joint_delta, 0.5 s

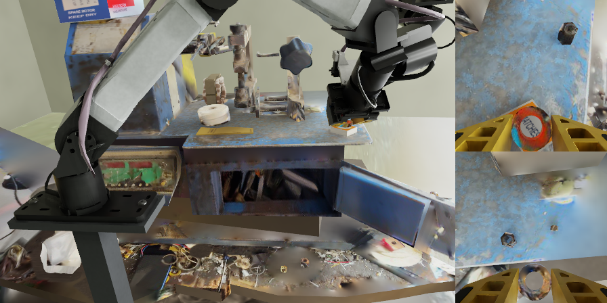R joints 7 130 102 -54 -39 -76, 444 -149 329, 3 64 -77, 100 -7 -2, 23. L joints -64 139 108 -48 -41 -71, 320 -90 291, 65 16 -74, 21 -98 -2, 27. Camera -409 4 545, 90 19 -40, 17 -98 -9

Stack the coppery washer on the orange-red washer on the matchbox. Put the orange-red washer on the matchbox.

R500500499500500500495 L500497486513500500495
